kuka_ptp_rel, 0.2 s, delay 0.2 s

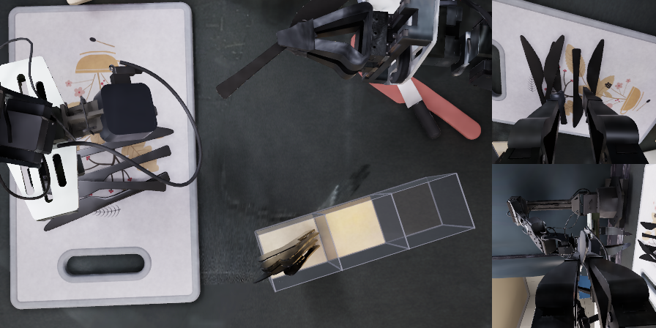R joints -1 -8 61 7 -52 87, 30 -50 221, 13 99 0, -1 0 -100, 3. L joints -11 -4 38 2 55 -25, -57 188 78, 0 -3 -100, 96 27 -1, 20. Camera -116 -2 709, 7 -2 -100, 0 -100 2

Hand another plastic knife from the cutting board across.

R: GRIP(0.0)
L: PTP_REL {A1 -0.35, A2 0.79, A3 0.73, A4 0.29, A5 -1.60, A6 -0.63}
L: GRIP(20.0)
